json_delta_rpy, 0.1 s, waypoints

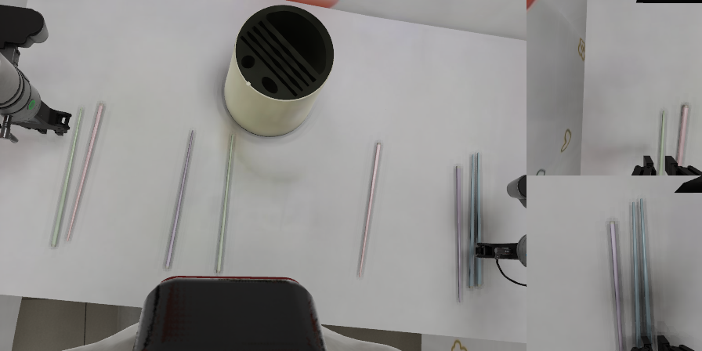R 138 -463 25, -1 0 -100, -6 -100 0, 13. L 337 271 69, -1 0 -100, -9 -100 0, 19. Camera 144 11 905, 14 -9 -99, 0 -100 9

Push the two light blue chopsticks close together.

{"right": {"position": {"x": 16.9, "y": 1.5, "z": 1.3}, "rotation": {"roll": -0.1, "pitch": -0.6, "yaw": -0.2}, "grip": 0.22}, "left": {"position": {"x": 0.0, "y": 0.4, "z": -0.2}, "rotation": {"roll": 0.0, "pitch": 0.0, "yaw": 0.1}, "grip": 0.31}}
